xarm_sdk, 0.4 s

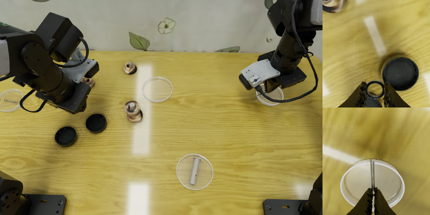R 315 -279 37, 0 -4 -100, 92 39 -2, 5. L 233 210 64, 20 -8 -98, -38 -93 -1, 20. Camera -86 1 564, 54 2 -84, 2 -100 0
right.set_servo_cartesian([315.3, -279.0, 36.5, -178.8, 2.2, 113.1])
right.set_gripper_position(46)
left.set_servo_cartesian([233.4, 210.2, 64.1, -179.7, -12.6, -22.3])
left.set_gripper_position(185)

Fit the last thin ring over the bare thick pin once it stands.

right.set_servo_cartesian([272.6, -169.1, 77.3, -179.7, 1.5, 92.8])
right.set_gripper_position(0)
left.set_servo_cartesian([253.5, 291.7, 120.4, -180.1, -12.2, -4.4])
left.set_gripper_position(0)
